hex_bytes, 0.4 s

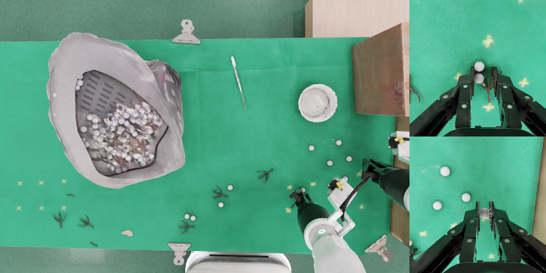R 369 827 -147, 1 100 9, 100 -1 -4, 13. L 215 874 -244, 6 100 8, 73 1 -69, 23. Camera 889, -6 99 -10, 100 6 0

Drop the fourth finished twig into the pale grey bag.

800800800800800800FFF8088057DF805803809F8D
